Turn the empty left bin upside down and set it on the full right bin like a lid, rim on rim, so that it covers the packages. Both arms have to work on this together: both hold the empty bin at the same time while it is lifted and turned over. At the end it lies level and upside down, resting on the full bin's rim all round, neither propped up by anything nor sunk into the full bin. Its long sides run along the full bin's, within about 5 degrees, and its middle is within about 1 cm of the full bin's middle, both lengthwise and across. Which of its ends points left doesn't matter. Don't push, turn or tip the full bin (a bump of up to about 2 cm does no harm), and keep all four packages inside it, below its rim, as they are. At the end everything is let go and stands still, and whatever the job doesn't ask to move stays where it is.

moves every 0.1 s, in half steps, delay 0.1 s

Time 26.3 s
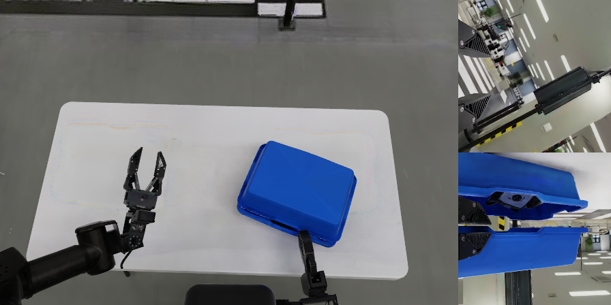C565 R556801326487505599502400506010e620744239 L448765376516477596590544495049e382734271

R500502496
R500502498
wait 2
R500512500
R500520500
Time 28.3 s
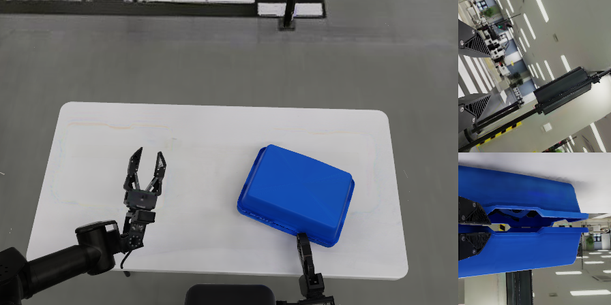C565 R556808325487505599503400505011e617747239 L448765376516478596590544495049e382734271

R500498502487500504510
R500500500474500511500
R500496498468500512500
R500494500470500512500
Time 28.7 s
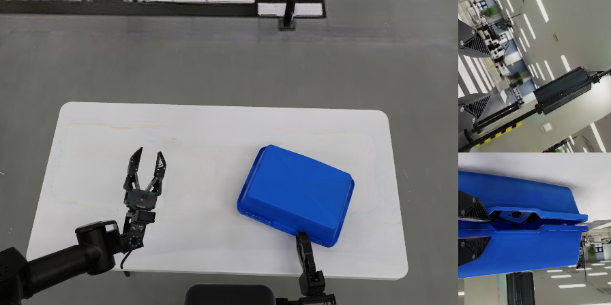C565 R556808326487516598507402517021e620744239 L448765376516478596590544495049e382734271

R500496498470500514500
R498496498470500514500
R495494493483500508500
R492494487
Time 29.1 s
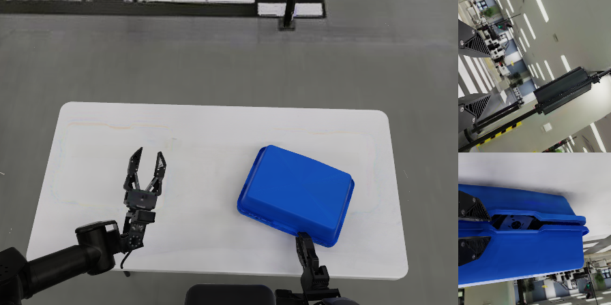C565 R556808325485535593516408537021e624736240 L448765376516478596590544495049e382734271

R491502475504500497519
R488504470507498495519
R488510468504498497515
R493510475504500497506
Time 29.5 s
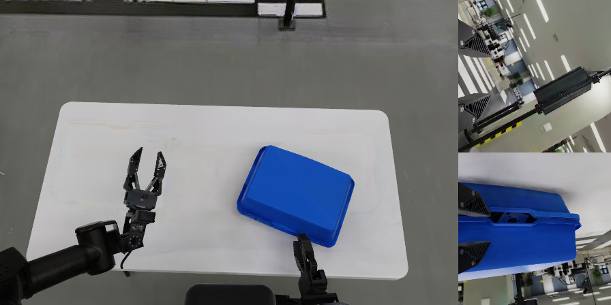C565 R554806322485530594515407532036e623737239 L448765376516478596590544495049e382734271

R495510477
R495510477502500496500
R495506479
R495510479502500496500
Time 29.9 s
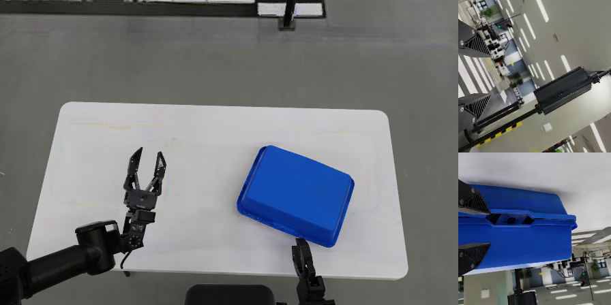C565 R552806319486527595513405528039e622739238 L448765376516478596590544495049e382734271

R496508483
R498510488
R501508492
R501506494
